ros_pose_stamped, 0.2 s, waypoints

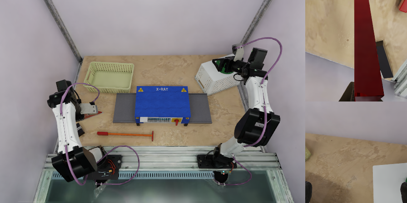R 459 -323 292, 78 50 -39, 41 -87 -28, 88. L 195 408 185, 18 21 -96, -94 -25 -23, 5. Camera -166 25 949, 50 1 -87, 0 -100 -1
right_pose: {position: {x: 0.4592, y: -0.3232, z: 0.2916}, orientation: {x: -0.826, y: -0.107, z: -0.502, w: 0.235}}
right_gripper: {position: 0.0884}
left_pose: {position: {x: 0.1952, y: 0.4076, z: 0.1849}, orientation: {x: -0.791, y: 0.596, z: -0.010, w: 0.140}}
left_gripper: {position: 0.0050}

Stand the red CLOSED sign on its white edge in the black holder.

right_pose: {position: {x: 0.4592, y: -0.3231, z: 0.2918}, orientation: {x: -0.825, y: -0.107, z: -0.502, w: 0.235}}
left_pose: {position: {x: 0.1756, y: 0.4452, z: 0.1915}, orientation: {x: -0.830, y: 0.529, z: 0.094, w: 0.146}}
left_gripper: {position: 0.0000}
